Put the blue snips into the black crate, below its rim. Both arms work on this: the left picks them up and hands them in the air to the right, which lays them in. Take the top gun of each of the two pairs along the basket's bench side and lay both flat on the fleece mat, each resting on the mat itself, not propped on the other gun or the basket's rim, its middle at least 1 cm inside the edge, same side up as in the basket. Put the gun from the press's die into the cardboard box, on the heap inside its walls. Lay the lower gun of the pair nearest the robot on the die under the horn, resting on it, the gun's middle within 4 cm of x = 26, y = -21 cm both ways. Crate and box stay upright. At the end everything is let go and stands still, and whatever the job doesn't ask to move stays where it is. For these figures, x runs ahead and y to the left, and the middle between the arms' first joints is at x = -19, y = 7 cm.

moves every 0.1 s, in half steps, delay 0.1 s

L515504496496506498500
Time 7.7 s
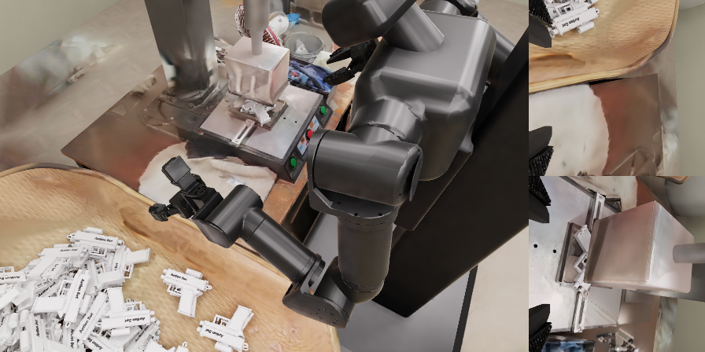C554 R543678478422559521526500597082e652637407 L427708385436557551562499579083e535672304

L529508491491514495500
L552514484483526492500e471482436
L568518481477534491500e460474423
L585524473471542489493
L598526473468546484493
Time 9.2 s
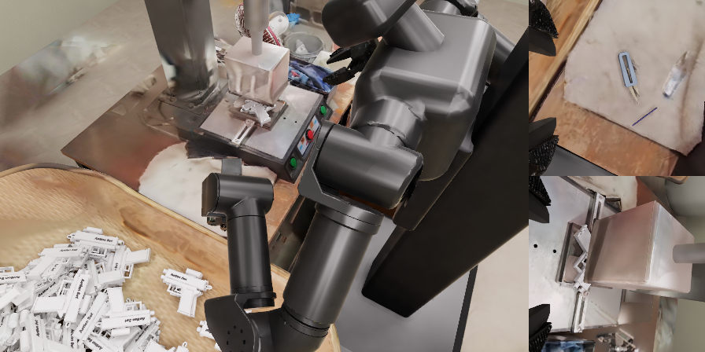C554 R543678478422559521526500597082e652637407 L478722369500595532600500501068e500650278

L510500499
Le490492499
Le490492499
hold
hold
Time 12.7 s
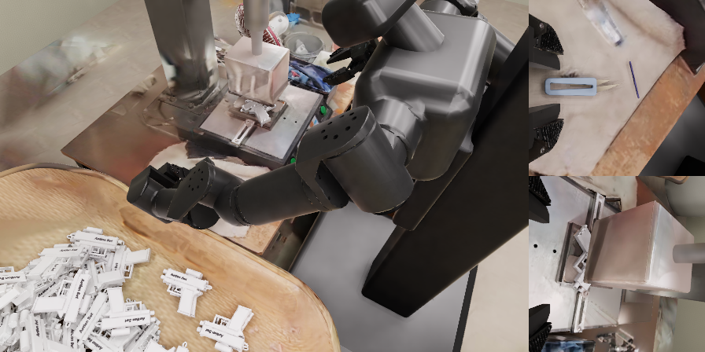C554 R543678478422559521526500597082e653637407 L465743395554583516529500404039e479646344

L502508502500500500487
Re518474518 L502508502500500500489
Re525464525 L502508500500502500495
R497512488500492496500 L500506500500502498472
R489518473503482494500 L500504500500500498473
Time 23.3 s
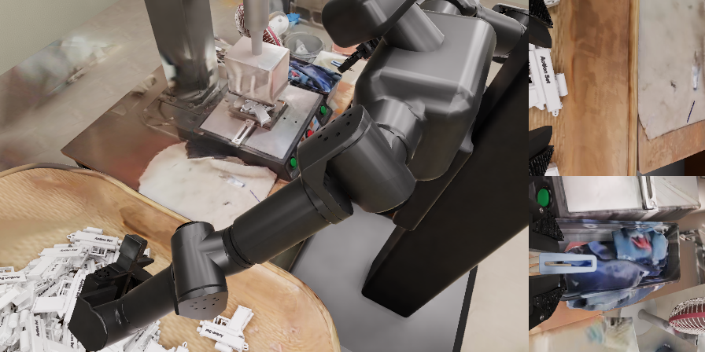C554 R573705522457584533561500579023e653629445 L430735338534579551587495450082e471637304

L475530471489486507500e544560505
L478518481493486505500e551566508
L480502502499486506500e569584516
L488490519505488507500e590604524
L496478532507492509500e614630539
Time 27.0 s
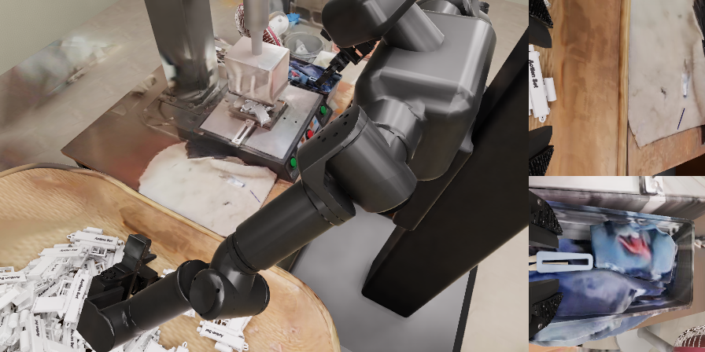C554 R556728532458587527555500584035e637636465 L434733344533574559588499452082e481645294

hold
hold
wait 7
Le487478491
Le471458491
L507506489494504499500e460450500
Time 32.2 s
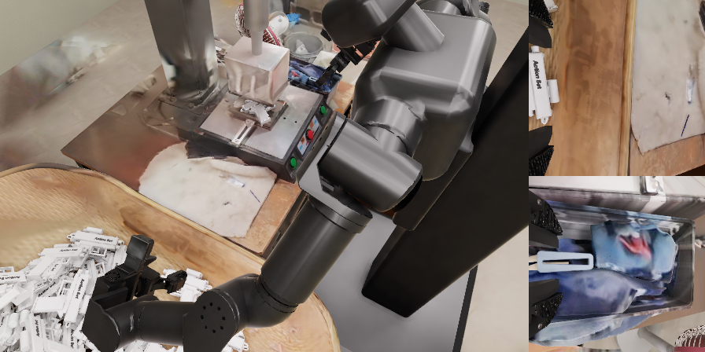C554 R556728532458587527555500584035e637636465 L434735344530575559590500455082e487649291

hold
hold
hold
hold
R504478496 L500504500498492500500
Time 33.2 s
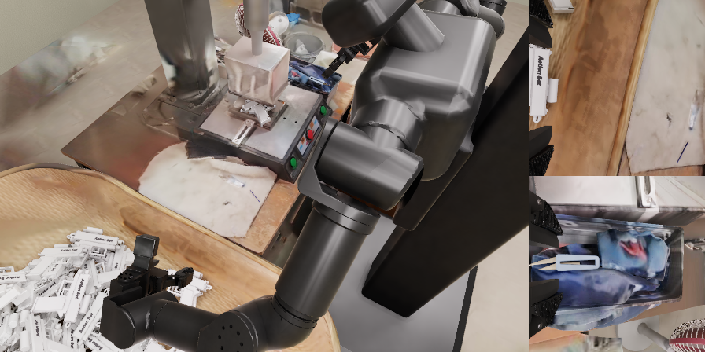C554 R562713528458587527555500584035e644630461 L435739345513578562599495485082e498650281

R531460477 L523534494487444492500
R522470484 L523534496489442493500
R509484491 L522534498489442493500
R502494496 L520534498489442493500
L518532500489442495500
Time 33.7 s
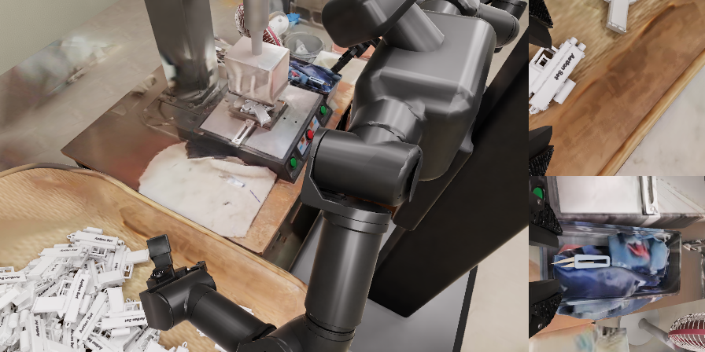C554 R567707525458587528555499584035e649628455 L438748343487585551592492538082e513655277

L516530502491440495500
L516530504491440493500
L514530502491440493500
L511526505491444495500
L509524507492446495500
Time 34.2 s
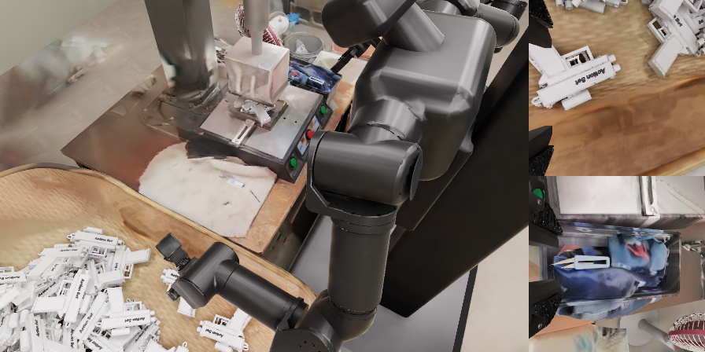C554 R567707524458587527555500584035e649628455 L442757342469591529560495580082e527666291

L507522507492452495500
L506520505494458495500
L504514504496468498500e512512552
L502512502496474498500e505506531
L500508500498482498500
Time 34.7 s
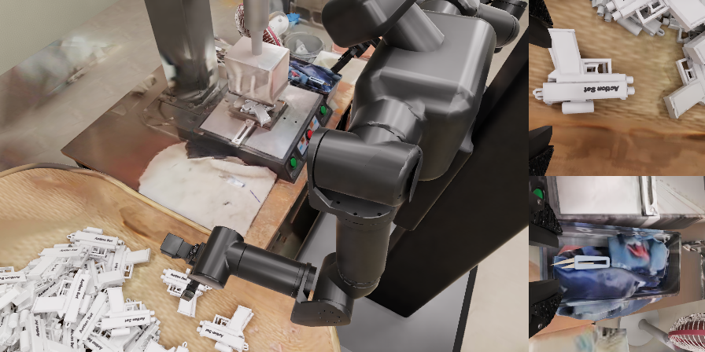C554 R567707524458587527555500584035e649628455 L443761342465593513532499595082e533672307

L502506504500490500500
hold
Le497500494
Le495498491
hold
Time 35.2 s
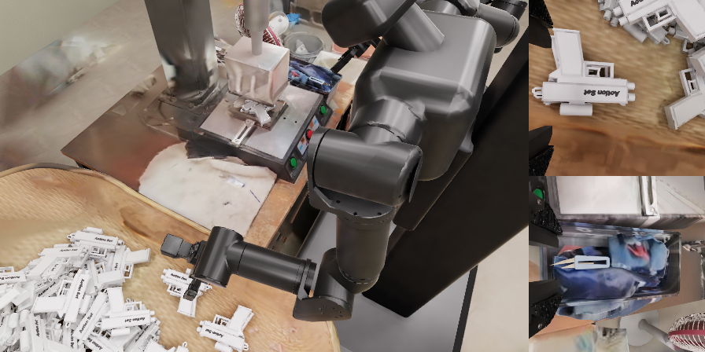C554 R567707524458587527555500584035e649628455 L443762342464593510525500597082e533673309

hold
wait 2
L481514504
L461528508504502502500
L432540515508506505500
L418552515508508505500e408488492
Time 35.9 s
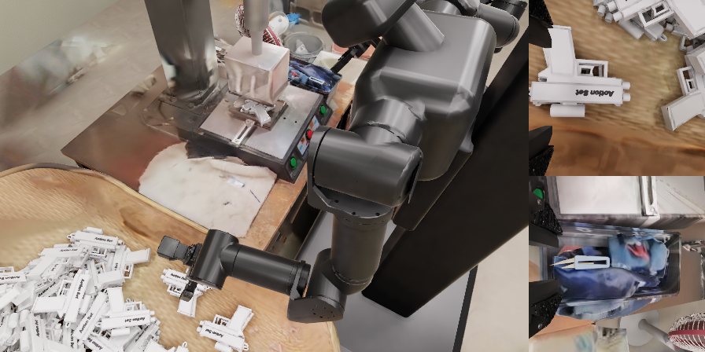C554 R567707524458587527555500584035e649628455 L438766343464592512527497596082e529672309

L424554512506506505500e407486500
L437550509504504502500
L467544510
L479532508
L491518505
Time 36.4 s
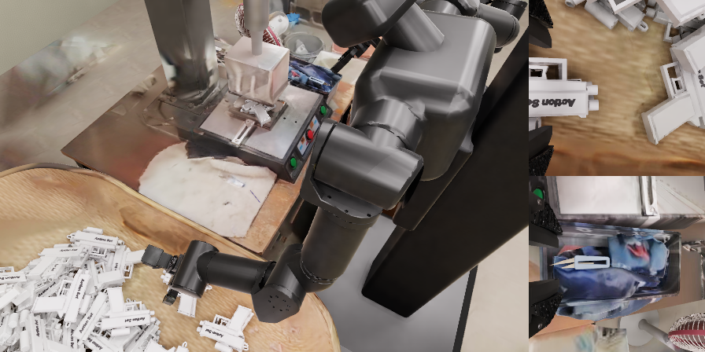C554 R567707524458587527555500584035e649628455 L424779345462591517530494595082e511670311

L497506506
L497498506
L498498504
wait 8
L500510502
L500520502
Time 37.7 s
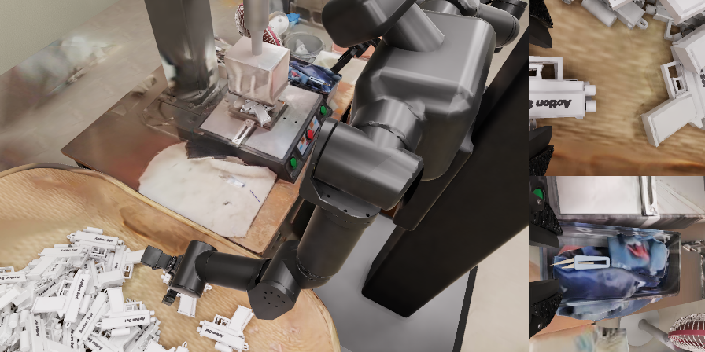C554 R567707524458587527555500584035e649628455 L423781346462591517530494595082e509669313

L502518502500500500492
L500510500500500500492
L500502500500500500460
L500500500500500500460e493496487
L500500500500500500460e494496485
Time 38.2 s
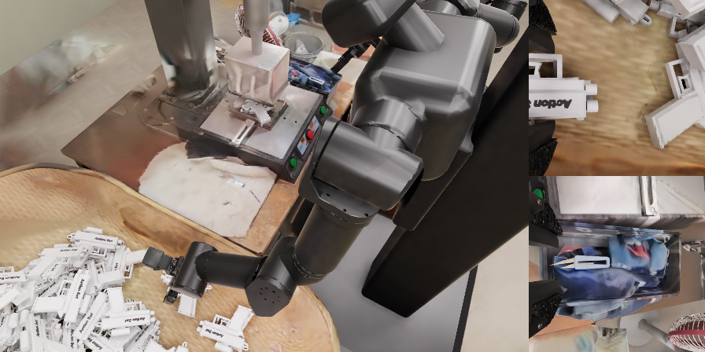C554 R567707524458587527555500584035e649628455 L424783346462591518530494595070e508669314

L502502496500502500460
L500474496500500500460
L500448496500500500460
L495412506501502506490
L498392514501502508490
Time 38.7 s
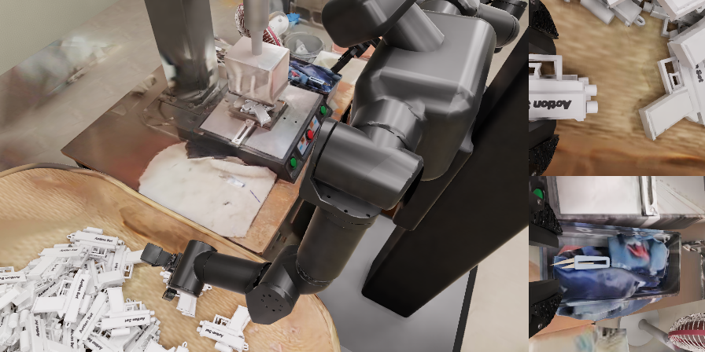C554 R567707524458587527555500584035e649629453 L424773347461590518531494595067e511669309

R482502478504506504505 L500378522503502510490
R465502454509512507505 L499372524503504512490
R437506417515516514513 L498370532503504512490e521498474
R419504398520518518511 L500372540503504510490e509498489
R407506381522520523514 L499388562499506506490
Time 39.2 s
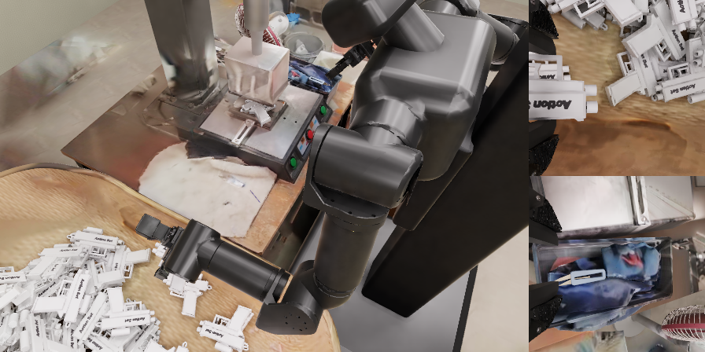C554 R558708512457579542565495576045e649638440 L424742355454586521535496594067e518670305

R405504381522520523510 L499404584500506504490
R401510374520520522509 L499434621500506500490
R401512374520520522506 L499462633496506496490
R402518370518520522500 L504490643497506492490e441488594
R404522371516520522500e452540446 L500502641495506491490e436476585
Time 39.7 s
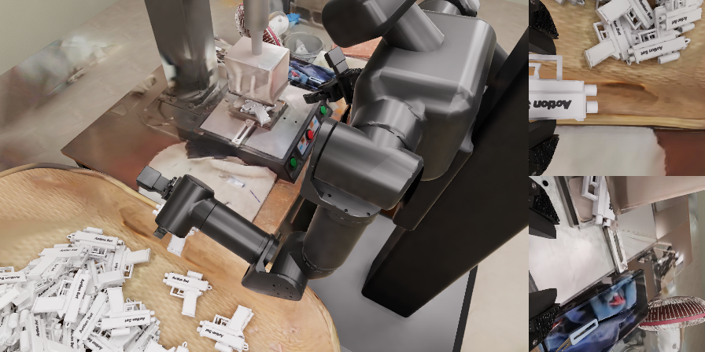C554 R537709487456558569581492558056e641652414 L425729382457588520539498592067e511670323

R401528374516518522500e438548463 L502512631493506489490
R401528380518518520500 L503508633495506489490
R406528405514516516500 L500504611497504492490
R411524428511514513500e405552489 L500504593497504494490e449458557
R436514461511510509500e428542518 L497504560496502496490e456464531
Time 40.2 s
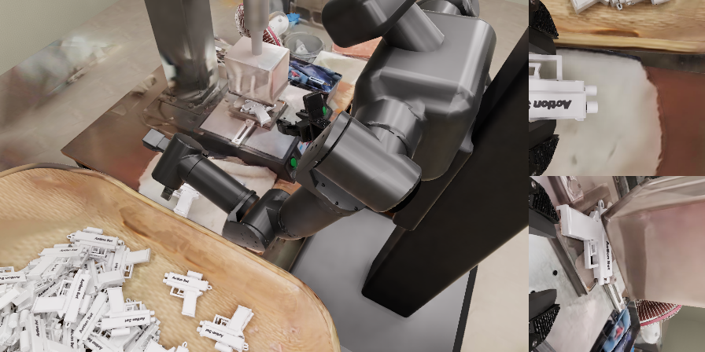C554 R517713465461540583590498543056e626662403 L426732409465592517542499591067e500663341

R447510472509504507500 L499502542496504498490
R473508487506502503500 L496500518
R489504493e489506509 L499498508
Re499502512
hold
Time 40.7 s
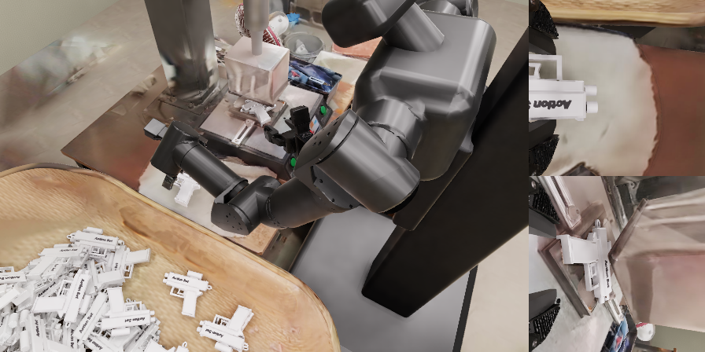C554 R509714460463534586592500540056e615667404 L426733416467593516544500590067e494658347

hold
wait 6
L499520508
L500540518
L502552518
L500550518
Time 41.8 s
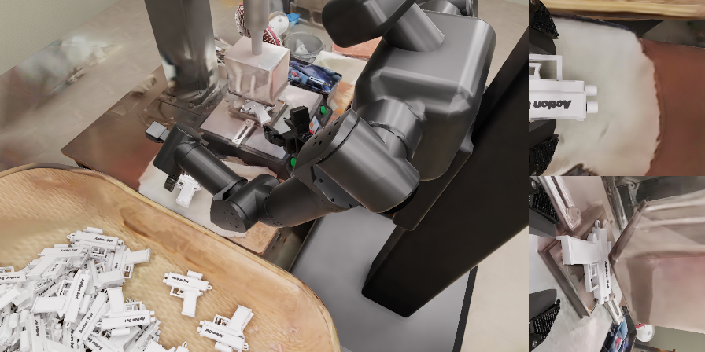C554 R509714460463534586592499540056e615667405 L426738418467593516543499590067e493657347

L499540510
L500532504
L500516502500500500516e482490496
L500504500500500500516e483492490
L496498498498502502514
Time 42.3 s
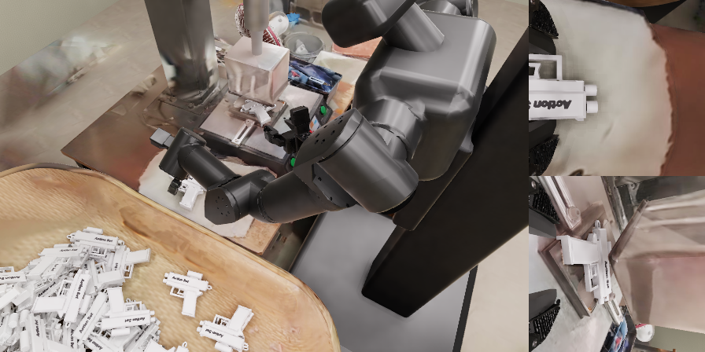C554 R509714460463534586592499540056e615667405 L426746420467593516543499590073e490654349

L498500500498502500509
hold
hold
L504500502
L504500502
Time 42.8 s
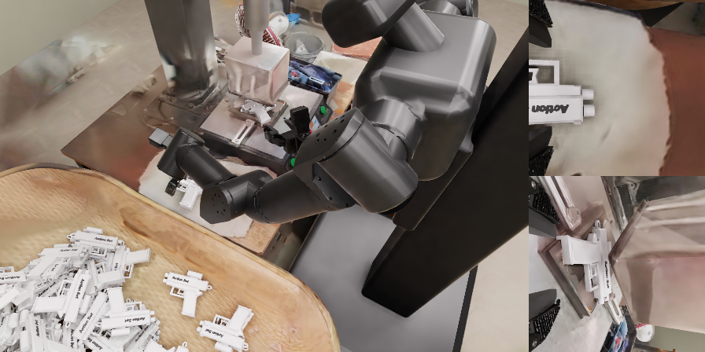C554 R509714460463534586592499540056e615667405 L426746420467593516543500590083e489654348

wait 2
L502472502
L502442500
L504432482
L512442463502498500500
L533468421502496500500e521542404
L546482394e532546377
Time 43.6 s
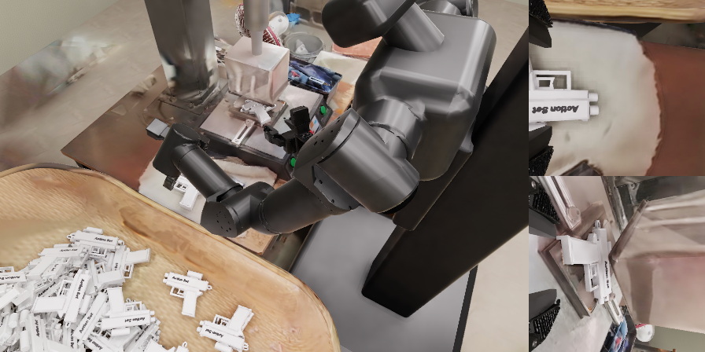C554 R509714460463534586592499540056e615667405 L429731414467593517543498590083e493659337

L555498367498498500500
L561496370
L559492368498496500500
L557492367
L559492370500496500500e559492372
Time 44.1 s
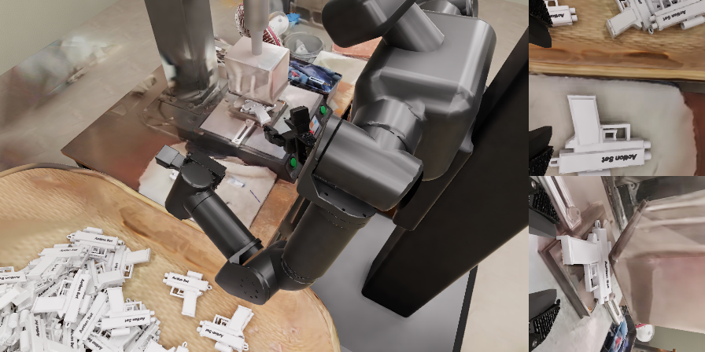C554 R509714460463534586592499540056e615667405 L443728383467593516541499591083e505665307

L557492365e559476366
L557492364498496500500
L559492366
L557498365498496498500
L559502364
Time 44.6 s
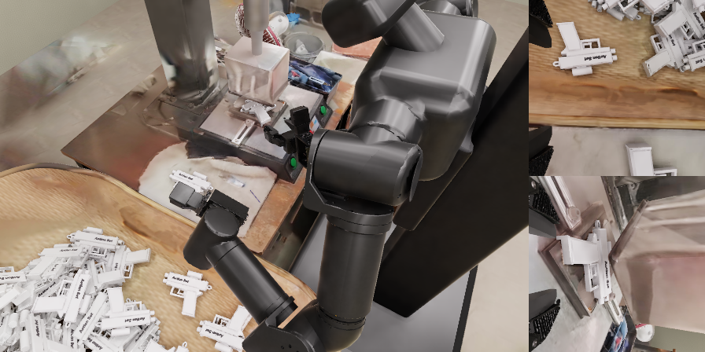C554 R509714460463534586592499540056e615667405 L457726351467593516539498592083e522657278

L555524365496496500500
L555544369496496502500
L554572379496494500500
L550588391496496498500e556446464
L547602405496496498500e538466480
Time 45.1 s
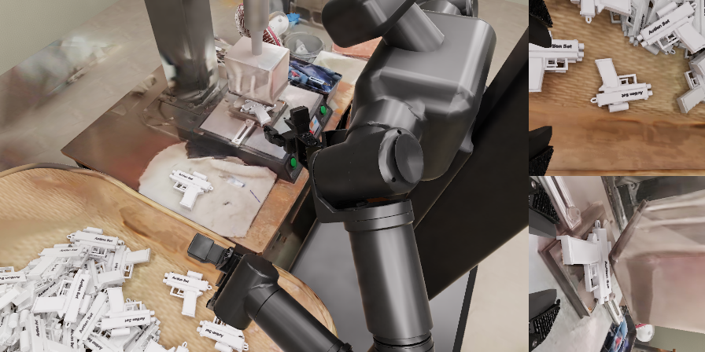C554 R509714460463534586592499540056e615667405 L467736325465592515536499593083e539643262

L542608414
L540596432498496498500
L532582443
L520558462
L513542471
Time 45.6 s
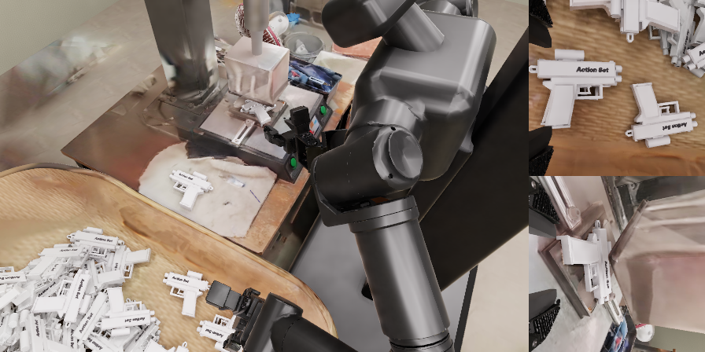C554 R509714460463534586592499540056e615667405 L476758308465593513534499594083e545640260

L503518488
L503506494
hold
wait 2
L481516506500500498500
L462534512500500496500
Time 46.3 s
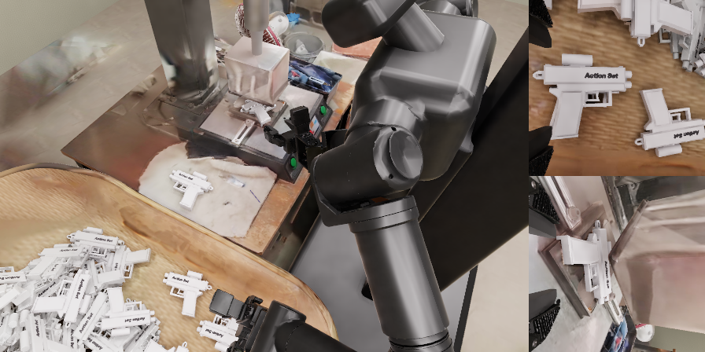C554 R509714460463534586592499540056e615667405 L477763305466593513534499594083e543644263

L435554525503500494500
L420566531505500494500
L424564530504498496500
L437558525502498496500
L464550516
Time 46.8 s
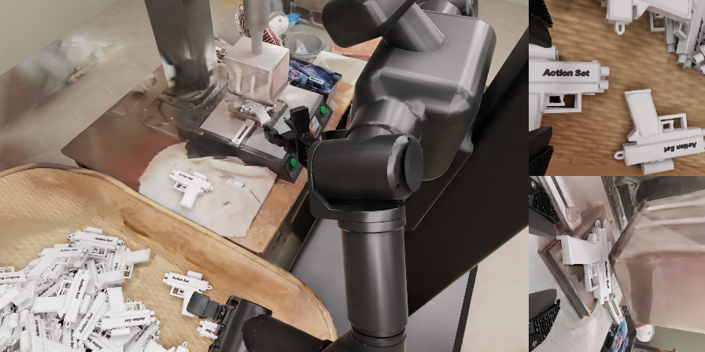C554 R509714460463534586592499540056e615667405 L463777310471594515533495594083e532654271

L477538509
L494522503
L498508502
hold
hold
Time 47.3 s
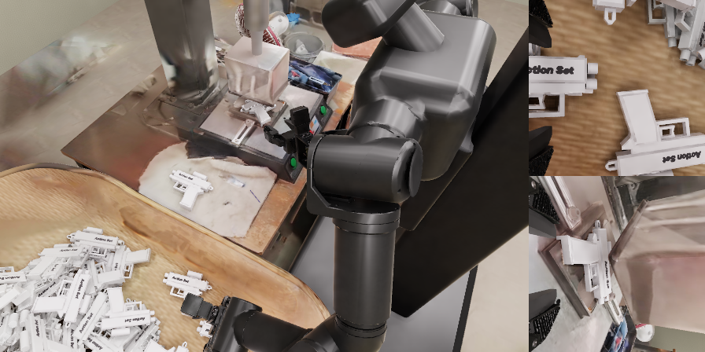C554 R509714460463534586592499540056e615667405 L459783312471595515533495594083e527659277

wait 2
L500510502
L500520502
L500516502500500500491
L498508500500500500491
L498502500500500500460
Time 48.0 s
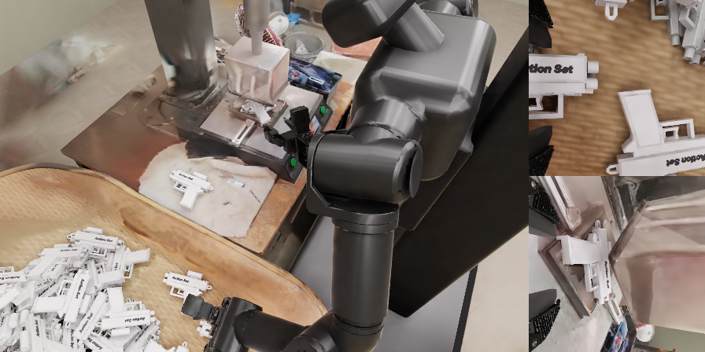C554 R509714460463534586592499540056e615667405 L459786312471595515533495594080e526660279

L500502500500500500460
L502500500500500500460
L502496500500500500460
L500472498500500500460
L500446500500500500460
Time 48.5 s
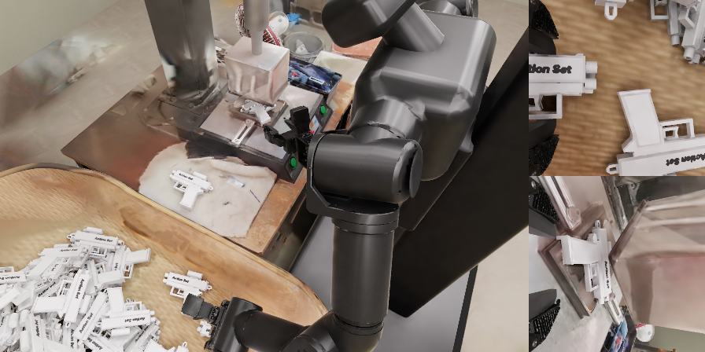C554 R509714460463534586592499540056e615667405 L460784313472595515533495594067e527658277

L495414506501500506490
L498394516503502510490
L502380522503504510490
L501376524503504512490
L499372530503504512490
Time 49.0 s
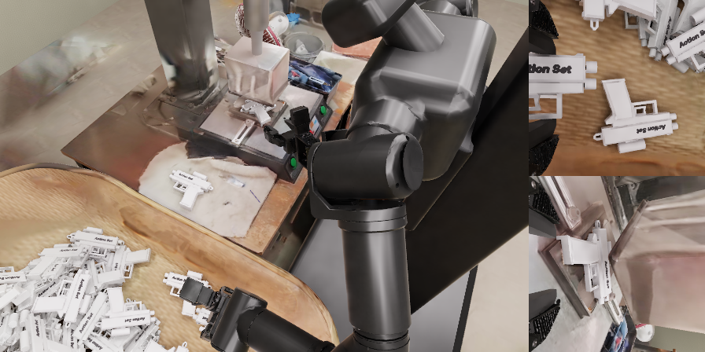C554 R509714460463534586592499540056e615667405 L458758318464592517535496594067e533649267

L503374530503504512490
L499382548503504510490
L501390566501504508490
L497416596501504506490
L495442618502504504490
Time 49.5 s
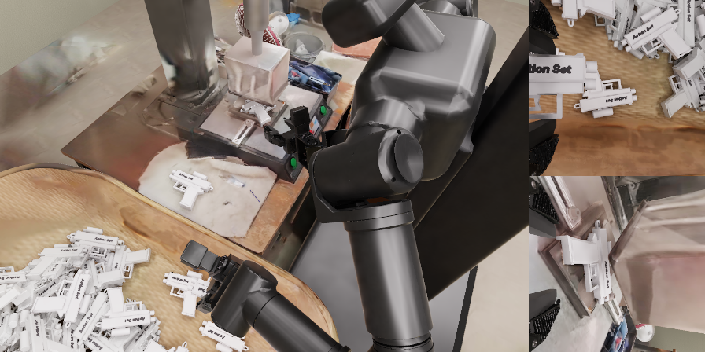C554 R509714460463534586592499540056e615667405 L459731331458589518537499593067e535646265

L495474634500506498490
L494492642498506496490
L494504642499506494490
L496506644501506494490
L495506636499506494490
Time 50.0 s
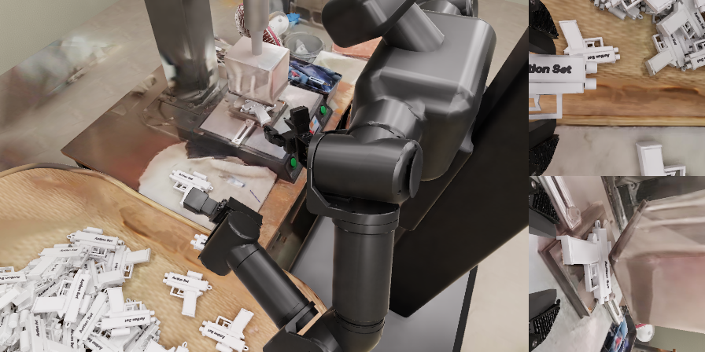C554 R509714460463534586592499540056e615667405 L459730359462591517540500592067e525661282

L497506633499504494490
L496506612498504496490
L498504594498504496490
L497504562
L499500546
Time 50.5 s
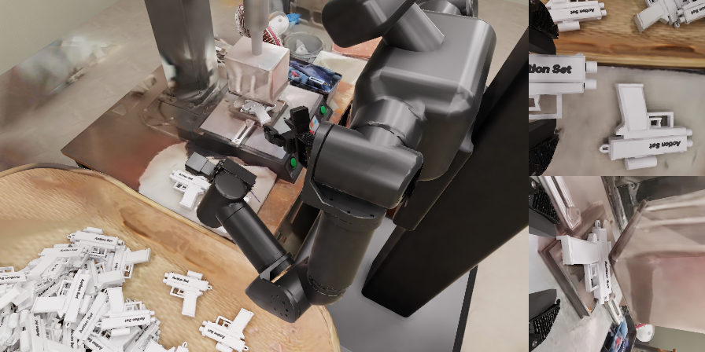C554 R509714460463534586592499540056e615667405 L458732386466593516543500590067e517670306

L498502520e483498510
L497500508e484496500
hold
hold
hold
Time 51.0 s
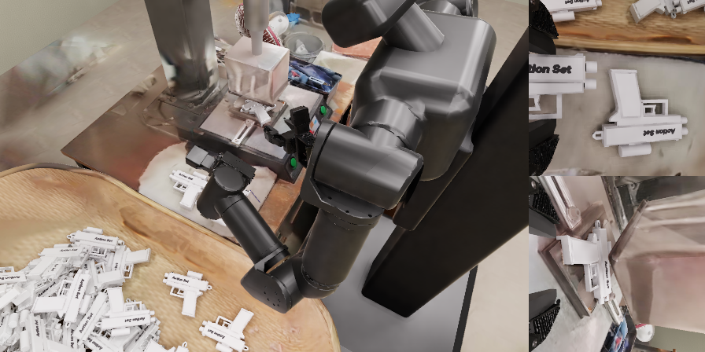C554 R509714460463534586592499540056e615667405 L458732390466593516543500590067e514670310

L501520508
L500540516
L502552520
L502552520
L503544512e483496504
L504534504e482494496
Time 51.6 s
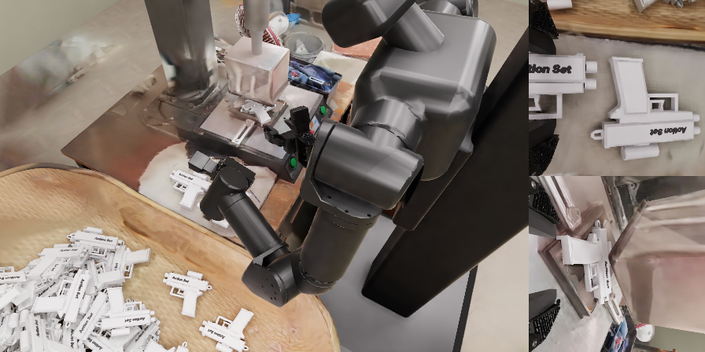C554 R509714460463534586592499540056e615667405 L458744394467593516543499590067e513670312

L500516498498502498516
L500504500500502498516
L498498502500500500514
L498500500500500502509
hold
